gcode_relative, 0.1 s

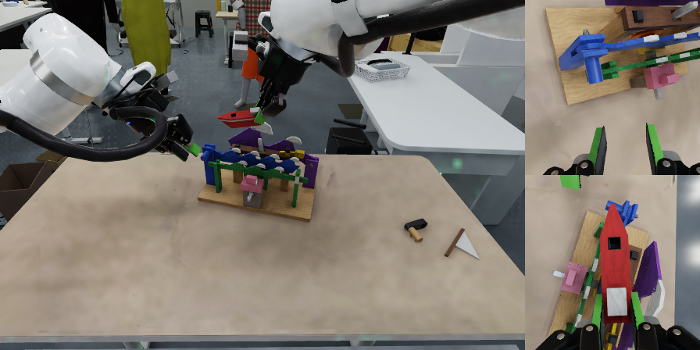R 547 -7 259, 20 41 -89, 97 6 24, 26. L 506 160 178, 12 -61 -78, -34 -77 55, 41. Camera -75 5 557, 79 -3 -61, -2 -100 2

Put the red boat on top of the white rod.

T1 G91 G1 X6.4 Y-6.9 Z-4.4 A-0.3 B2.1 C-3.4 S0.6
T2 G91 G1 X0.0 Y0.7 Z0.6 A0.0 B0.0 C0.0 S40.2
